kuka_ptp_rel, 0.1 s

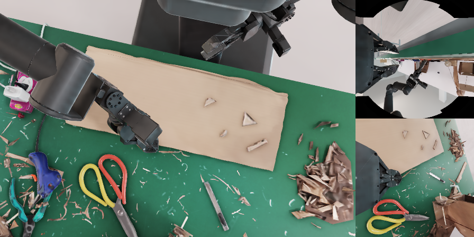R joints -26 -55 71 -131 -51 51 -18, 254 -58 19, 25 44 -86, 88 -47 2, 0. L joints 49 12 -26 -65 68 -9 -74, -34 23 7, 74 -67 0, 0 0 100, 43. Camera 349 33 983, -19 -4 -98, -23 97 0

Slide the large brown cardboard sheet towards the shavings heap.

R: PTP_REL {A1 2.74, A2 0.08, A3 -0.71, A4 -1.47, A5 1.25, A6 0.70, A7 -1.23}
L: GRIP(44.2)
